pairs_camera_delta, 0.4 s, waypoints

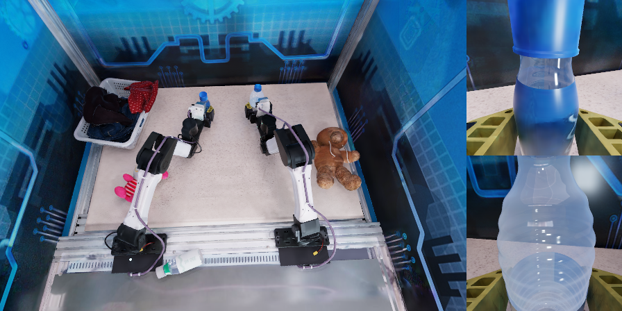R 106 -237 1127, -21 -86 47, 98 -19 9, 63. L -132 -228 1155, 28 -86 44, 96 23 -15, 46. Camera 978, -1 -46 -89

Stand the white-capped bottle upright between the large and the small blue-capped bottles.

R: position x=+0 y=+0 z=+0 grip=+30 | L: position x=+0 y=+3 z=+5 rotation rx=-0.8 ry=-0.2 rz=+0.2 grip=+39
